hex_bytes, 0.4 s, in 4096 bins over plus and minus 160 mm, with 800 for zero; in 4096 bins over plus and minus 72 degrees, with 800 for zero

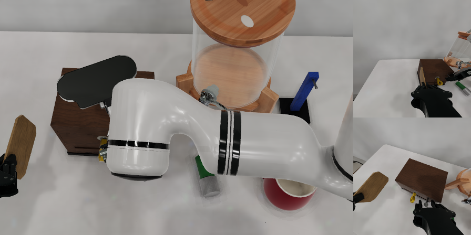R -84 641 263, -14 93 35, 93 0 38, 36. L -262 585 211, 16 60 79, 99 -8 -14, 4. Camera 768, 0 90 44, 100 0 0

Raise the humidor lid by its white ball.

80F7F48047FD807816F8E800800800800800800FFF
